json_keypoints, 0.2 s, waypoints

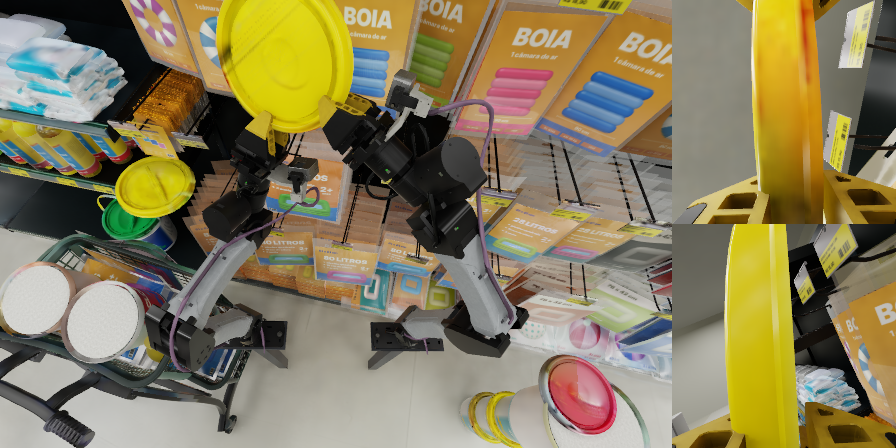R 192 4 1532, 50 75 43, 86 -36 -37, 21. L 211 96 1486, 25 -33 91, 86 -36 -37, 21. Camera -172 2 1838, 49 -2 -87, 1 -100 2
{"right": {"points": [132.0, -86.0, 1479.8, 174.2, 11.6, 1539.2, 209.3, -3.0, 1524.2]}, "left": {"points": [180.5, 136.5, 1376.7, 228.1, 89.2, 1478.3, 193.0, 103.7, 1493.3]}}

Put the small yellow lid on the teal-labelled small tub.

{"right": {"points": [132.4, -87.2, 1480.1, 182.3, 7.2, 1535.7, 199.6, 0.2, 1528.4]}, "left": {"points": [177.5, 137.0, 1380.3, 216.3, 94.2, 1486.0, 199.0, 101.2, 1493.2]}}
